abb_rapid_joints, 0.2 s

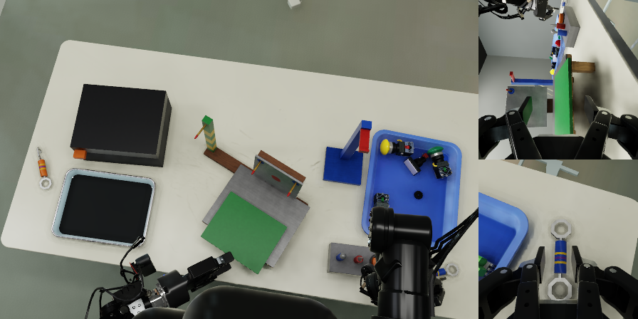R joints 90 1 -86 104 -97 36 -22, 260 -443 44, 25 -63 -73, -93 -37 -1, 33. L joints 27 13 -57 -92 88 -21 -27, 205 42 87, 59 -79 -17, -17 8 -98, 72. Camera 105 3 1154, 31 5 -95, 15 -99 0
T_ROB_R: MoveAbsJ [90.4,1.2,-86.1,104.4,-97.2,35.7,-22.5], vmax, fine, tool0;
T_ROB_R: g_MoveTo 33.0;
T_ROB_L: MoveAbsJ [27.3,13.5,-56.7,-91.6,88.0,-21.4,-27.2], vmax, fine, tool0;
T_ROB_L: g_MoveTo 72.4;

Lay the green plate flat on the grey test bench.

T_ROB_R: g_MoveTo 33.9;
T_ROB_L: MoveAbsJ [28.8,14.5,-57.3,-95.6,87.1,-21.4,-24.7], vmax, fine, tool0;
T_ROB_L: g_MoveTo 73.6;
